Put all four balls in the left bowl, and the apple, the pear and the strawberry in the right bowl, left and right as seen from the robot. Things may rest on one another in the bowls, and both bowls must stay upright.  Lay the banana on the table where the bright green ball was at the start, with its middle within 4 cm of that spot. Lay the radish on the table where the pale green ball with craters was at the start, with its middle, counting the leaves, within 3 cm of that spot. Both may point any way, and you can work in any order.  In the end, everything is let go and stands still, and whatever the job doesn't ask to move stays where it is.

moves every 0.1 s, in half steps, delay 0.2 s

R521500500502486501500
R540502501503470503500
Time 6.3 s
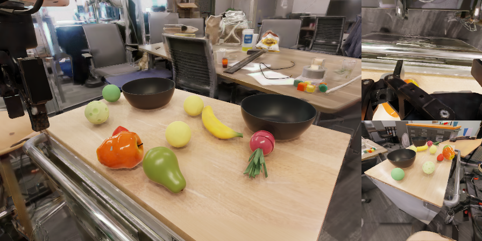C529 R439546324498599489419505558087e372440242

R558502500504458505500
R571504501504452505500
R576502506504450505500
R579500507504448505500
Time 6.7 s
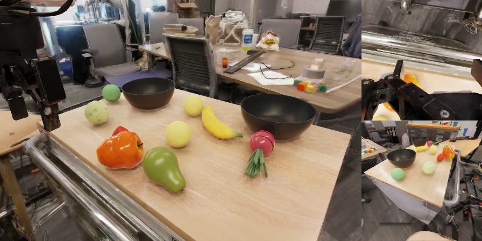C529 R444547324499600491410503544087e374439243

R579500509503448503500
R579500509501446504500
R579500509501446504500
R579500509501446504500
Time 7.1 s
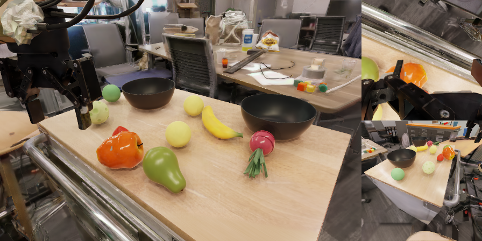C529 R454547324499600494402500520087e380437246

R581500509503446503500
R581500509502446501500
R583500508502446501500
R583500508502448501500
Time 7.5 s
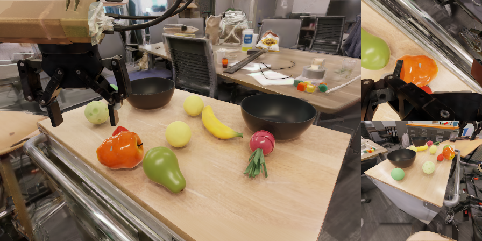C529 R464548325499600496400498494087e387435250

R583500508502448499500
R581500507502448499500
R562500506500462500500
R557500505499466498500
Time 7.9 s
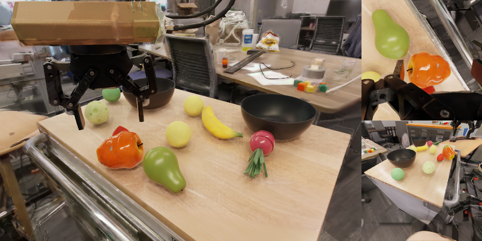C529 R474548326499600499405498468087e392434253

R552498506499468498500
R550498507499470498500
R547498506500474500500
R543498505500476500500
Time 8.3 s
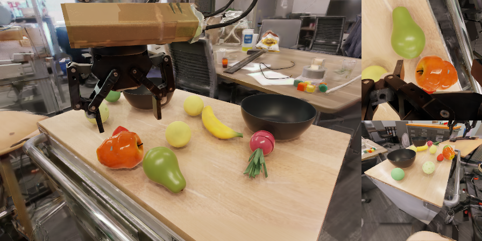C529 R480548326499600499411499454087e396434257

R538498504500480500500
R535498507502482499500
R533496507502482499500
R531496508502482499500
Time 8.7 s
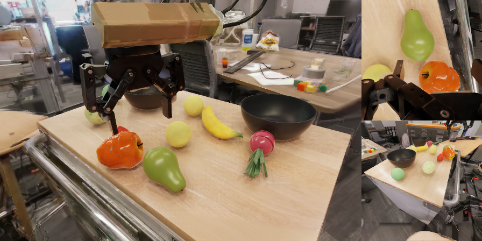C529 R485549326500600499416499445087e399434259

R525496508502488499500
R519496507502492501500
R514496506
R512496507
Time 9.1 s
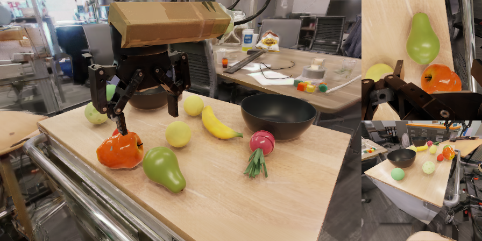C529 R487549326500600499420500440087e400434260

R510496507
R508496508
R507498509
R505498505
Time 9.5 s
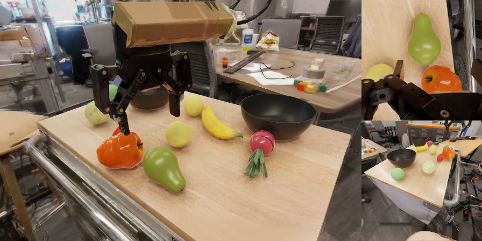C529 R488548326500600500421500439087e400434260

hold
hold
hold
hold
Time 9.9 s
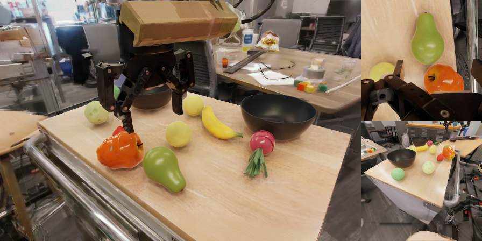C529 R489548327500600500421500439087e401434261

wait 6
R501524502498492501500
R504548505498482501500
R504574507500482500500
R507594509499486498500
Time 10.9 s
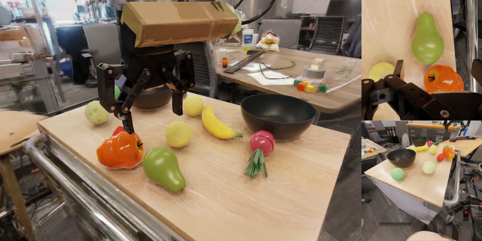C529 R489550327499600500423499436087e402434263

R505602505499492498500
R505602503
R504584501
R504568501
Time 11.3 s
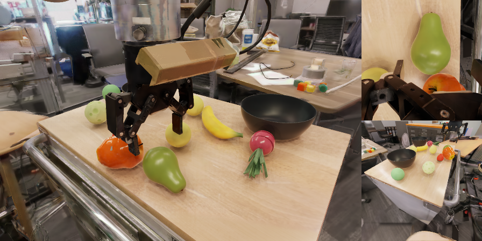C529 R489562327498600499427498432087e406434269

R504548501
R502534501
R502520501503500495460
R501512502503500497460
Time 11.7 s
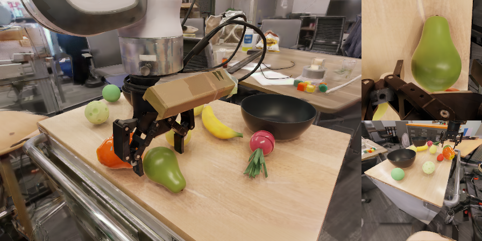C529 R489570327498600498427497432087e410435275

R499508502503500497460
R498508501503500497460
R498508501503500497460
R498508501503500497460
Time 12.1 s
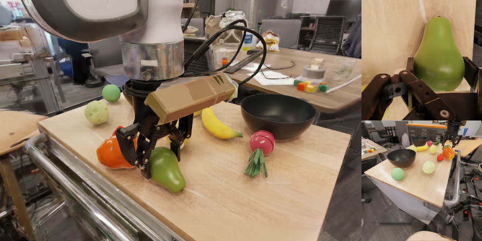C529 R489571327498600498427497432061e411435277

R498508499503500497460
R496508499501500498460
R495508497
R495508497
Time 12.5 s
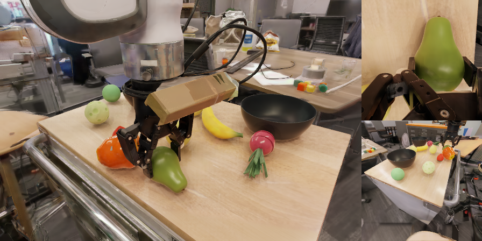C529 R490571328499600499427499432060e410435276

R495508497
R495508497
R495490497
R496472499
R503452503500504500490
R511432509499510498490
R526422518499518498490
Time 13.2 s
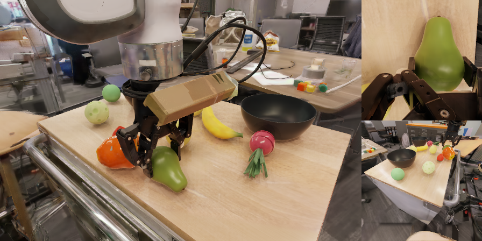C529 R490570328500600501426500432060e410435275

R538420525499522498490
R530440517498516499490
R519460509496512499490
R507476504494508502490
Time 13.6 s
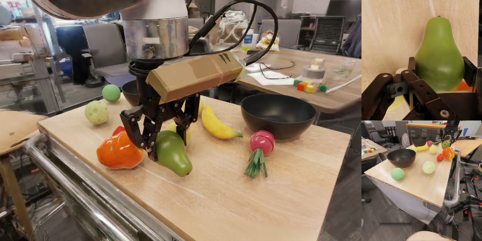C529 R494562331502600503422503437060e409435273

R502480501494506502490
R502482499494506502490
R502482501494504502490
R502484501494504500490
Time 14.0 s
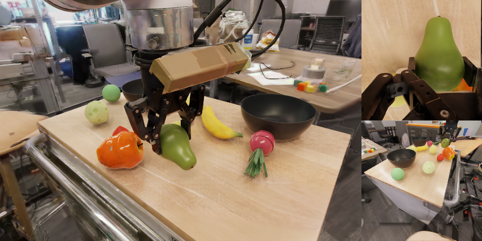C529 R495561332501600503421503439060e409435273

R504488499
R503494495
R502498493
R502500493
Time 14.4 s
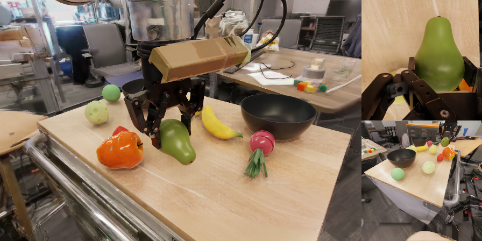C529 R495559332501600501420501440060e409435273

R500500494
R501500496
hold
hold
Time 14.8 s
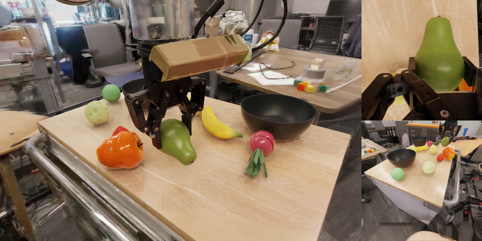C529 R495559332501600500420501441060e408435273

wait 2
R519496516502506499490
R540492531504514499490
R562488545505520496490
R576490558505526496490
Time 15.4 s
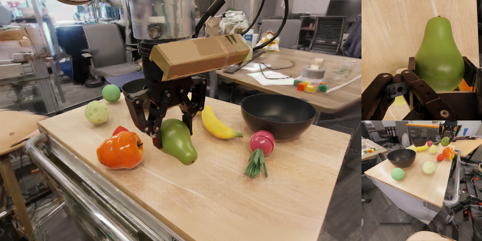C529 R497558332502600501419502442060e409435274

R584494564504528499490
R588498569502530499490
R590500570502530499490
R592500570502530499490
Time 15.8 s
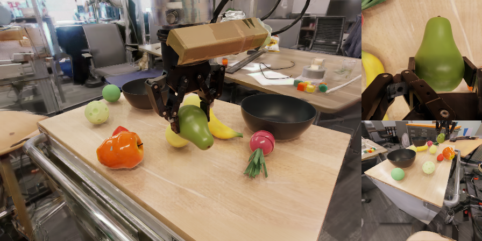C529 R507554339505600503412506453060e412436280

R592500570504528501490
R592500570504528501490
R592498570504530499490
R593498572506530498490
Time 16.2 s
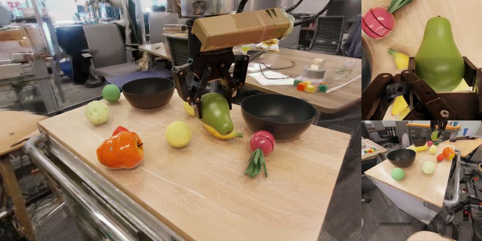C529 R518552347507600504407508465060e418440289

R591498574506530498490
R593500574506528500490
R593500574506528500490
R596500575506528500490
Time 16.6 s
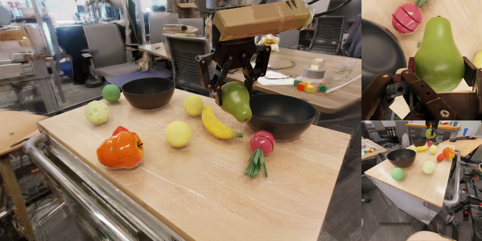C529 R528549354509599505403510478060e423444297

R596504577506528498490
R597508579508528498490
R595520580508528498490
R595530580508528498490
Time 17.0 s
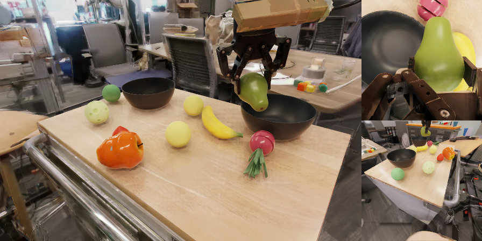C529 R541547363511599506401512494060e431453305

R587550575508528500490
R580564571508526500490
R559556556506518500490
R544562546506512498490
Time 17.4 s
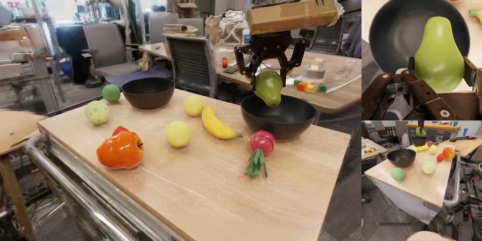C529 R552551371513599508401513509060e438462311

R530560540506508498490
R524558535506508498490
R521546531506506498490
R521542530505504496490
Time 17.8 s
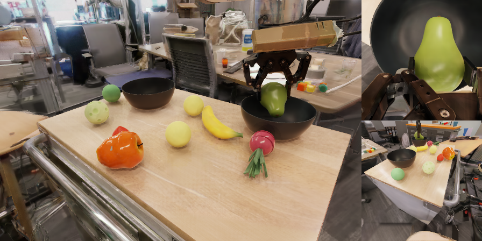C529 R556559373513599507402512514060e443469314

R518536528507502496490
R516534527507500496490
R513532525507500496490
R513532525505500496490
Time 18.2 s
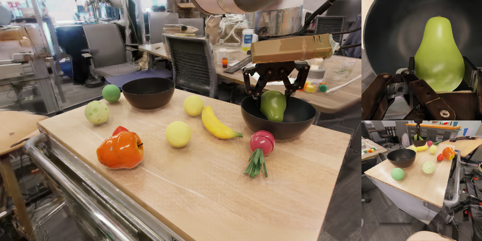C529 R557563374513599506402512516060e444472315

R513532523505500496490
R513532523505500496490
R513528523507500496490
R513522523507500496514
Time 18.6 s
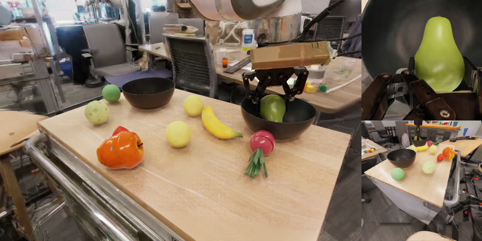C529 R557566374513599506402512516060e445473315

R510516522508500498509
R510514522506500498509
R510512522506500498500
R510512522505500496500
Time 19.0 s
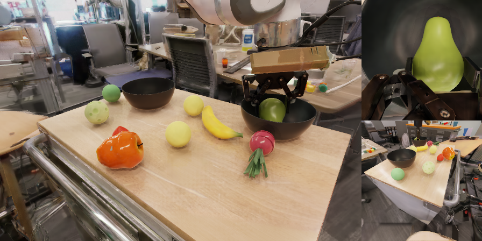C529 R557568374513599507402512516069e445474316

R509512518
R508510512
R504506507
R501500504
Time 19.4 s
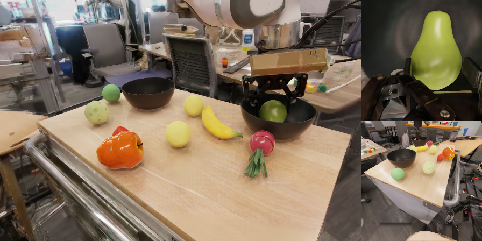C529 R558569376514599509402513517069e446475316

hold
R500496500
hold
hold
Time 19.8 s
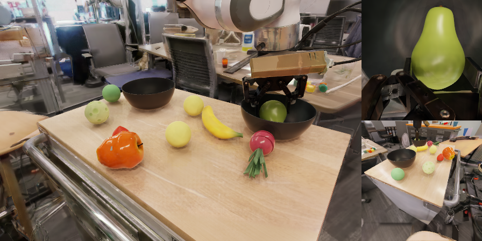C529 R559569377515598509402513517069e446476317

R497500497
R497500497
R497500497
R497500497
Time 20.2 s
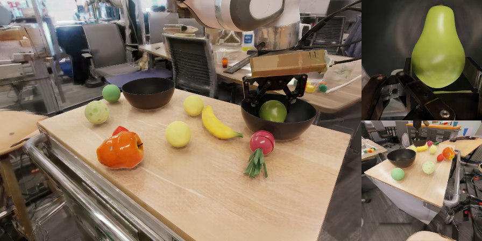C529 R559569377515598509402513517069e446476317

R497500497
R497500497
R497502497
R497502497
R497502497
R497502497
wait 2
